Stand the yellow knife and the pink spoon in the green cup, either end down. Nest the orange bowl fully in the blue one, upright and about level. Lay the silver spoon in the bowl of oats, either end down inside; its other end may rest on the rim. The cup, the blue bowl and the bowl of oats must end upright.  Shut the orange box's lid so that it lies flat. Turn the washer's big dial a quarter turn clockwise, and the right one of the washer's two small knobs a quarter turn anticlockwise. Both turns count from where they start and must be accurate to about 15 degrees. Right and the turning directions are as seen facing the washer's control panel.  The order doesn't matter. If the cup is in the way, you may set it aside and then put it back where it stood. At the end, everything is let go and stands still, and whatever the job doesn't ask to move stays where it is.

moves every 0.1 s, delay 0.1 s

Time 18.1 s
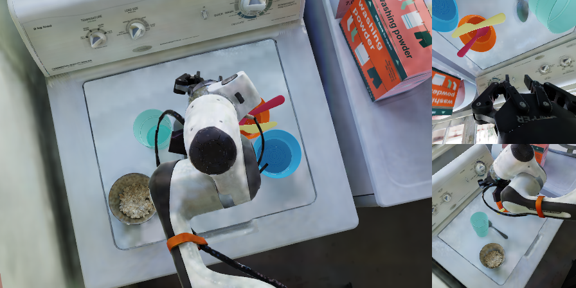C581 R493736317498585553403486519044e529670170

R472487476493504496495
R470490477492505496495
R466492476492506495500
R471493484495505495500
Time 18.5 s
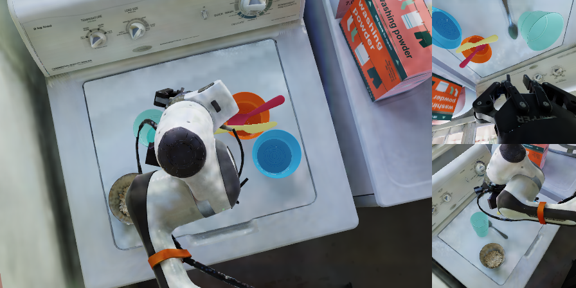C581 R484735309500590544403489522039e527671168

R468498488495505494500
R465503490495505493500
R460506490494506493500
R467504495496505495500
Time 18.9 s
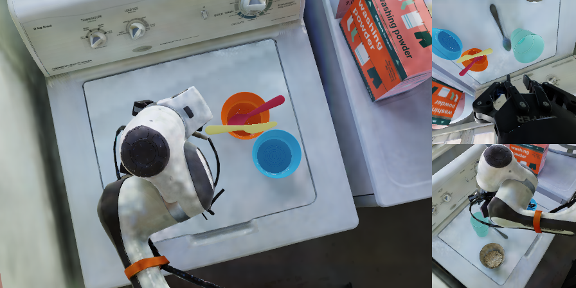C581 R474737302504593536403495524039e523674169

R465506496496506495491
R464508496495506496491
R462508495494506497493
R465506497495505497500
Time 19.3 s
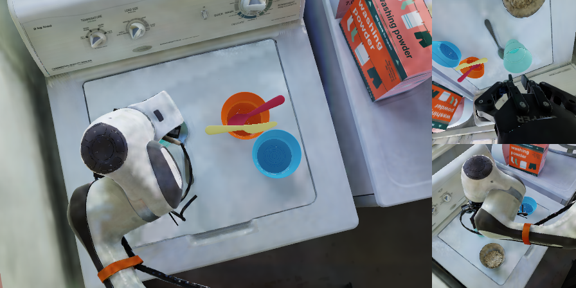C581 R465740298509595530404500527030e517680173

R470508500496505497500
R476508503498505497500
R480508504498505498500
R484507504499504498500
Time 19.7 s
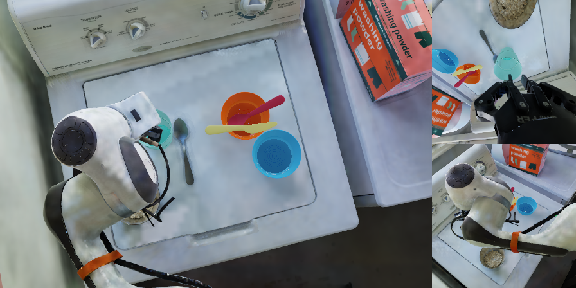C581 R457743297511596525404504528030e513686178

R486506503499504499500
R487504502500504499500
R490501502500504499500
R493502503501504499500
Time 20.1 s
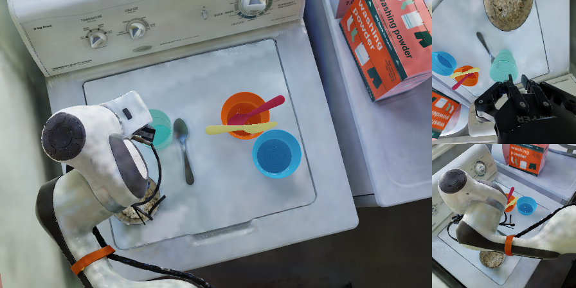C581 R455746297513597523404506528030e512690180

R495504504501504500500
R497506505501504500500
R497504504501504500500
R496502504501503501500
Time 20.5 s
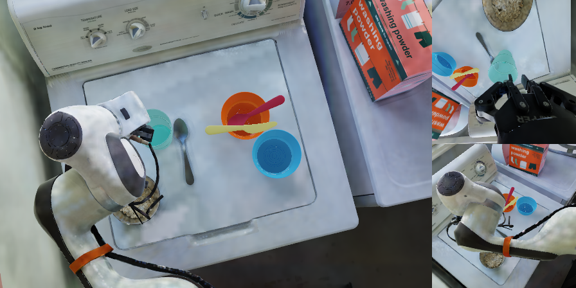C581 R455747297514596522404507529030e511691181

R495500503501503501500
R494499503501503501500
R495498503502503501500
R495498503502503501500
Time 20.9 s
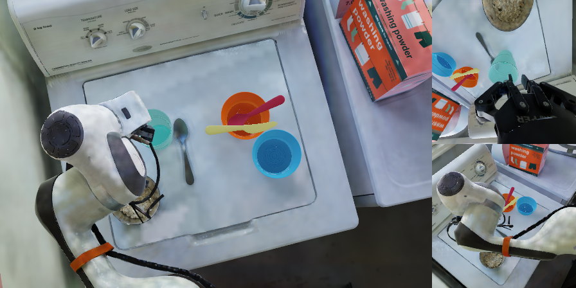C581 R455748297513597522405506529030e511691181

R496498503502503500500
R497499503
R499500503
R501500502
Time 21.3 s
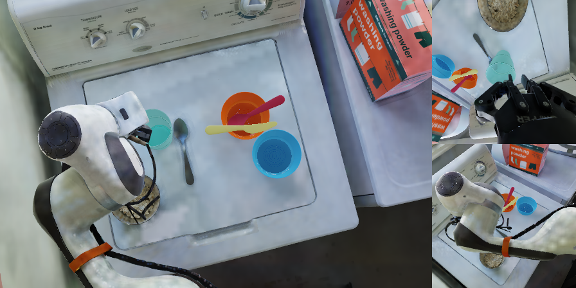C581 R453747297512597523405505532030e511692182

R502500501
R503499501
R503499500
R502499499
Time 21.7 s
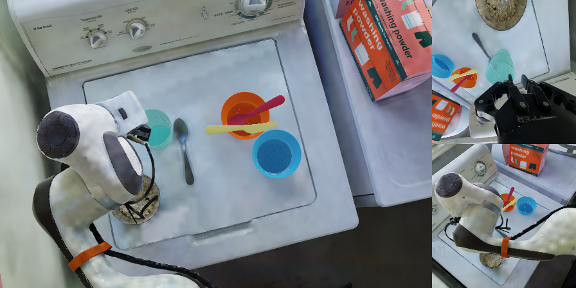C581 R453748298513596524405505532030e511693182

R502499499
R501500498
R501500498
R501500498
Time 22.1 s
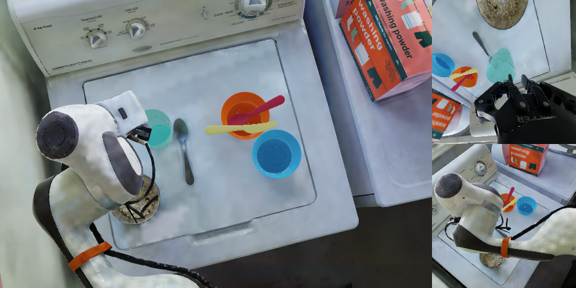C581 R454748298514596524405506532030e511693182

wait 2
R501504500
R501508501
R501513502
R502516503
R502518504
R501515505
R500514506
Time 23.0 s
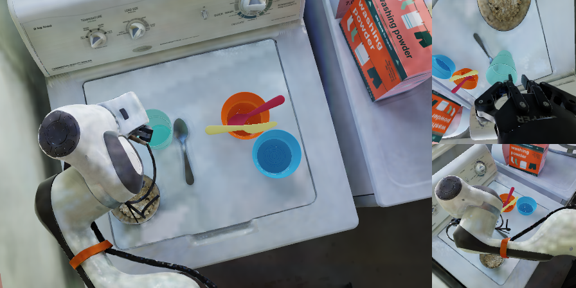C581 R455751298515596522406508532030e511693183

R499513507
R499513508502499502500
R499511507502499502500
R499509507502499502500
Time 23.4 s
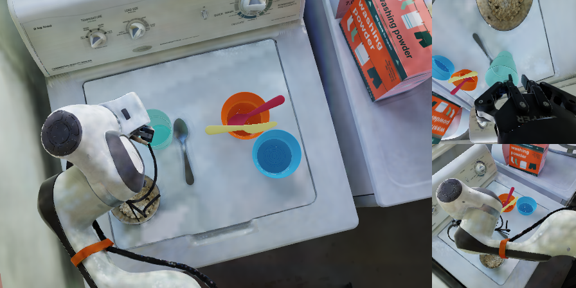C581 R455754298515596522406508532030e510694183

R499507506502499502500
R499506506502499502500
R499505506502499502500
R499505506502499502500
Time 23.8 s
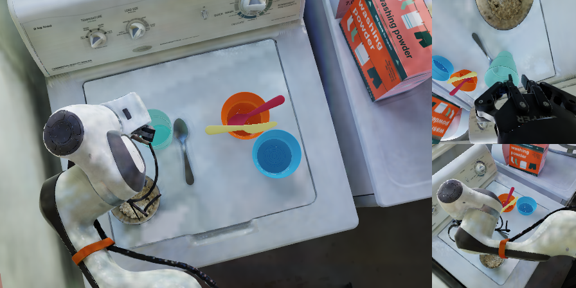C581 R455755298515596522406508532030e510694183

R498505506502499502500
R499504504
R499503501
R499501500500499501470
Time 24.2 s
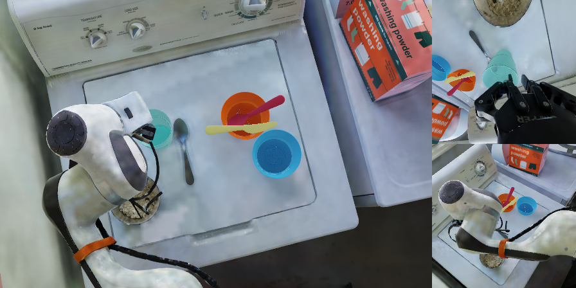C581 R455756300514596524406506532030e510694183

R499500498499499501470
R499499498499499501472
R499498497499499501481
R499498498499499501490
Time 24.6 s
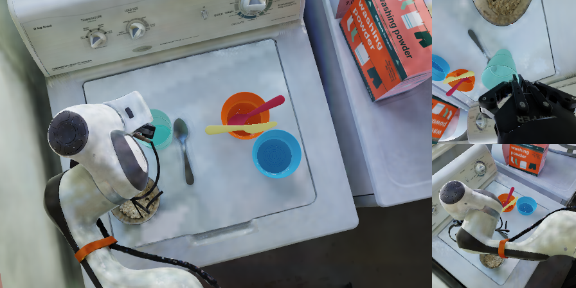C581 R455756300514596524405506532005e510694183

R499498498
R499498498
R500499498
R500499498
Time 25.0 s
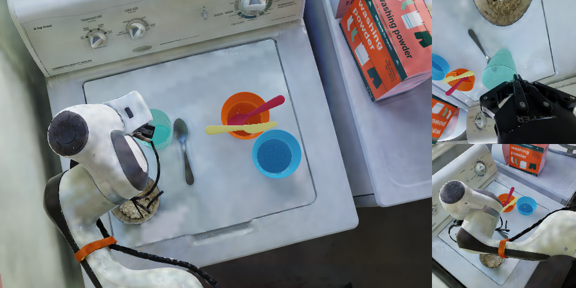C581 R455756300513596524405506531004e510694183

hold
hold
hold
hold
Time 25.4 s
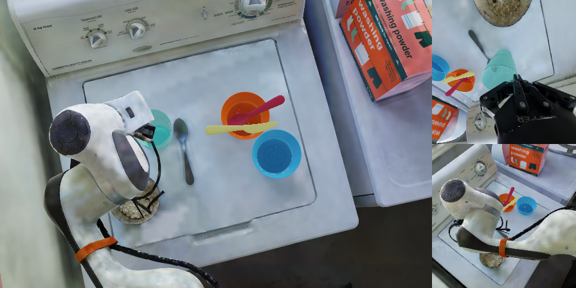C581 R455756300513596523405505531004e511693182

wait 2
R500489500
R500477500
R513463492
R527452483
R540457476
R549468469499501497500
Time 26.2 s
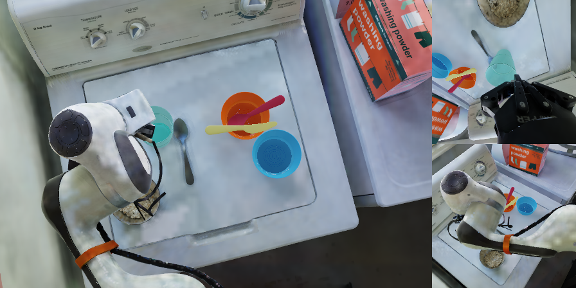C581 R457745298510596525405502531000e514687179

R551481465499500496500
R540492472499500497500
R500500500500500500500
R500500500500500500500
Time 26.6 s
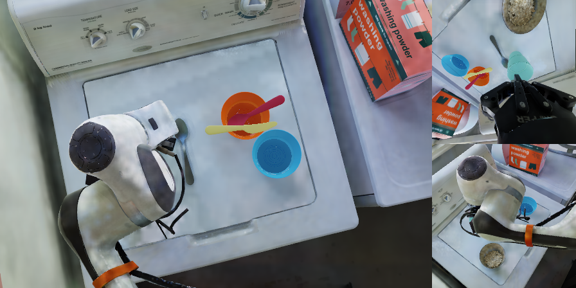C581 R467739289511597521405504531000e520677172

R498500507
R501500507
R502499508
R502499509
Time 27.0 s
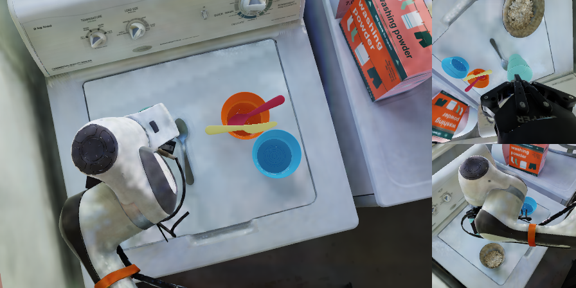C581 R466740289510597521405503531000e520676171

R495500513502501498528
R488501518503501497528
R477504524504501497526
R472505528504502496517
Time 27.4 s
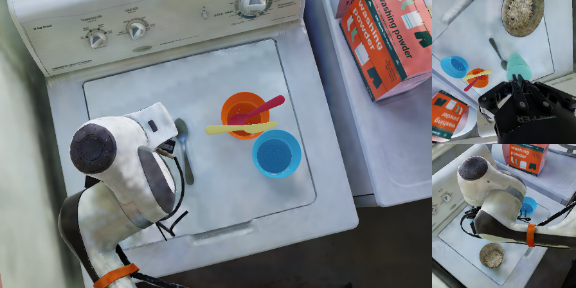C581 R464740291510597522405503530019e519678173

R471507528503502496509
R474507526502503496500
R482505520502503496500
R486506517502503497500
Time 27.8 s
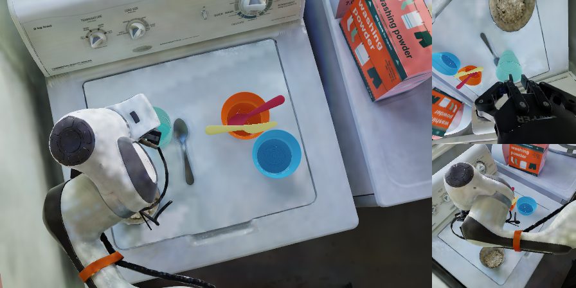C581 R457742296511596524404504529028e515685178

R489507514501503497500
R491508511501504498500
R492508510500504498500
R493509509500503498500
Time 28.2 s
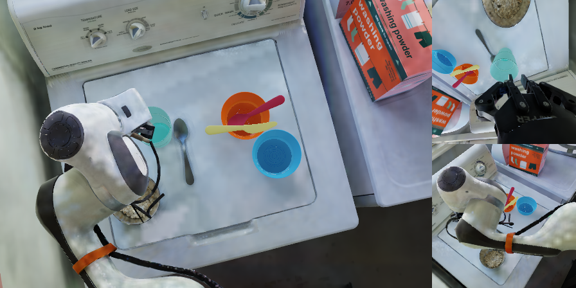C581 R455744299513596525405505530028e513690182

R494507508500503498500
R496508507500503498500
R497509506500503498500
R498508504500503498500
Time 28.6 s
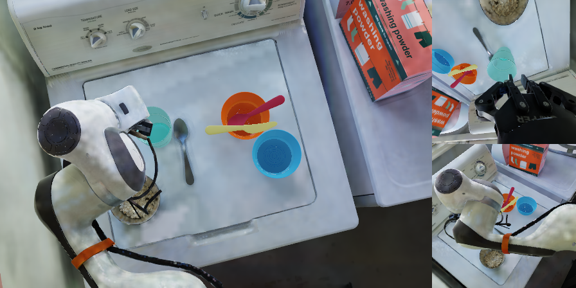C581 R454746301513596525405505530028e512693184

R498506503500503499500
R498504502500503499500
R498503502
R498502502
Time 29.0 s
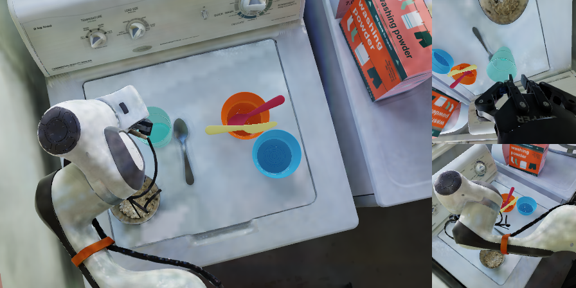C581 R454747301514596525405506530028e512694185

R498502502
R498502502
R498501502
R498500502
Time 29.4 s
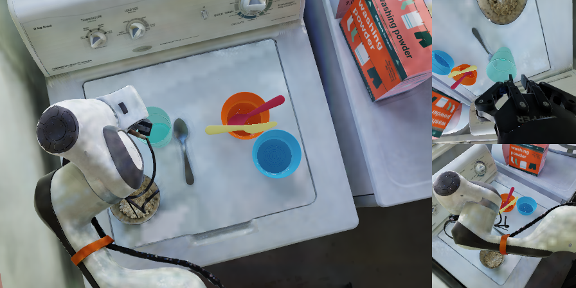C581 R454747301515596525406506532028e512695185

hold
hold
hold
hold
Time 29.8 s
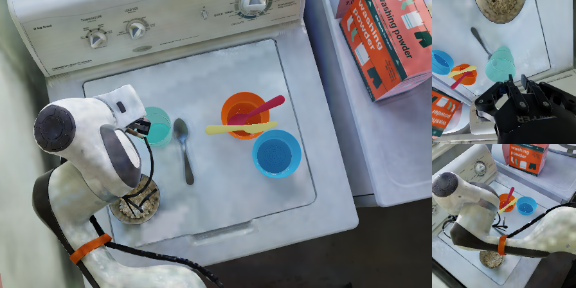C581 R454747302515596525406506533028e511696186

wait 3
R501505497
R500509496499499501500
R501514496
R501517497
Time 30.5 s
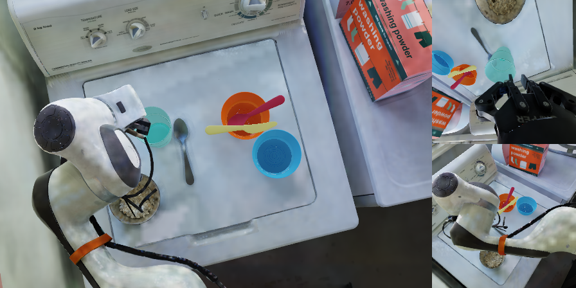C581 R454749301515596524406507533028e511697186

R501517498
R500513499
R500511499
R500510500
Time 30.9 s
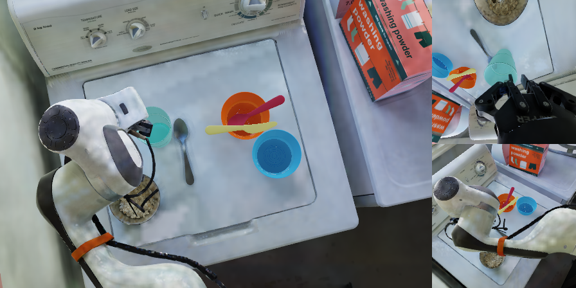C581 R454753301516596523406507533028e511697186

R500510501
R500508501
R500506501
R500505501
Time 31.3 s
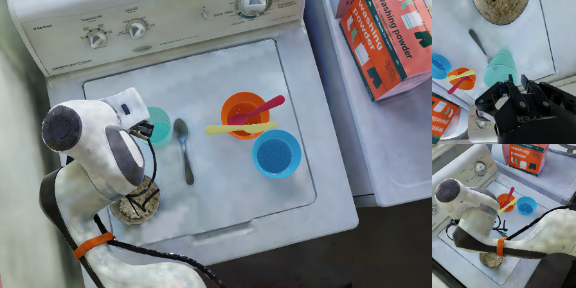C581 R454755301516596523406507533028e511697186

R499504500
R499503500
R499502500
hold
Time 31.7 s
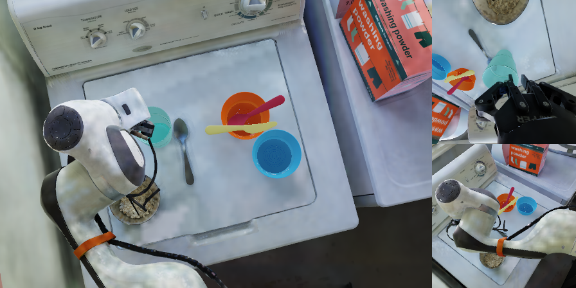C581 R454756301515596523406507533028e511697186

hold
R501502499
R503501498499499501472
R504500498499499501472
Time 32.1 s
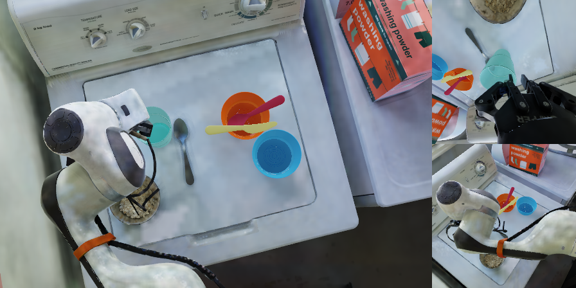C581 R453756302514596524406506532026e511696185

R504499499499499500474
R503499499500499500483
R501500499500500500492
hold
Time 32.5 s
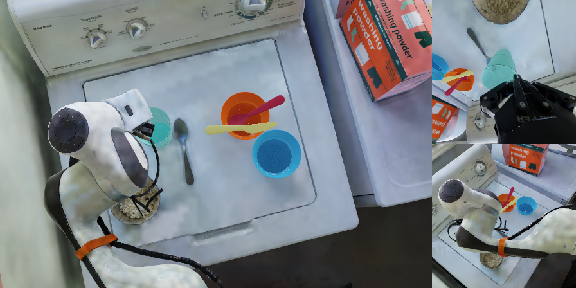C581 R454756301513596524405505532004e511694184

hold
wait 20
R499488501
R499477501
R512463492
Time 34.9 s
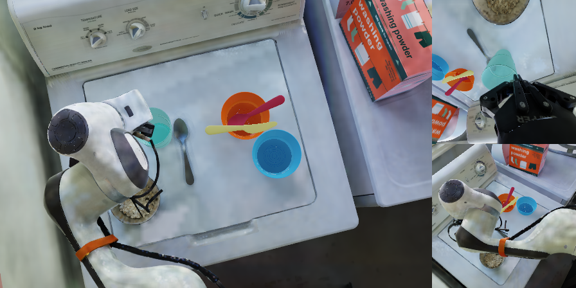C581 R454755301513596525405505532004e511693183

R528453481
R540458471
R547467461496499499496
R549479454495498500496
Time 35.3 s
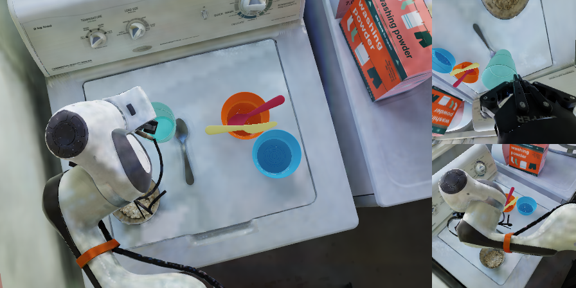C581 R461743300515595528406505534004e514687179

R538491459495497501496
R537499459496497502496
R538504459497497502496
R543505458497497501496
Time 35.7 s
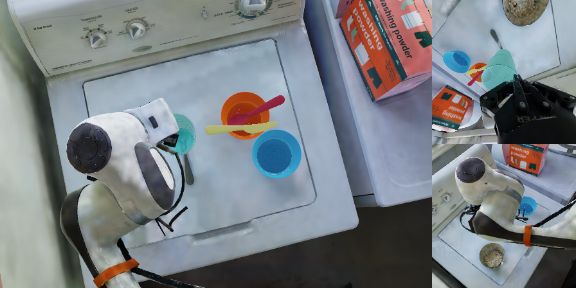C581 R471739293516595526406506534004e521676171

R534505462497497502496
R533508461497497503496
R534511461498497503496
R538514459498497503496
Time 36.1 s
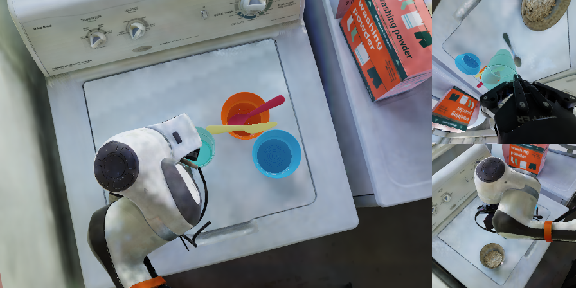C581 R482741286517595526406508534004e530668165

R529512463498497504496
R528514462498497504496
R528515463498497504496
R528516464499497504496
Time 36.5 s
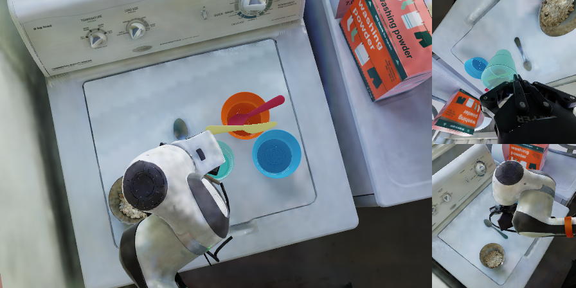C581 R492745279518595525407509535004e541662161

R524515467499496504496
R518515472499496505496
R512514476499496505496
R508513480499497504496
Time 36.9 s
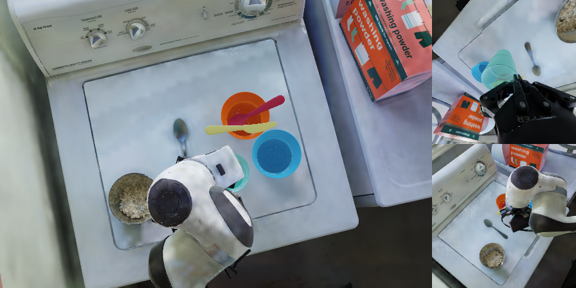C581 R499750274517595524406508534004e551659160

R505511483500497503496
R504509485500497503496
R502506487500497503496
R501505489500497503496
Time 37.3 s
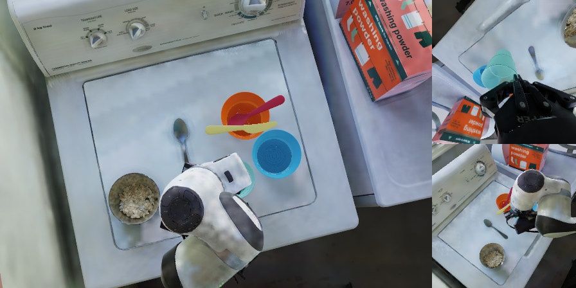C581 R501754271516596524406508534004e554658159

R500505491500497503496
R500504492501498502496
R500503493
R500502494
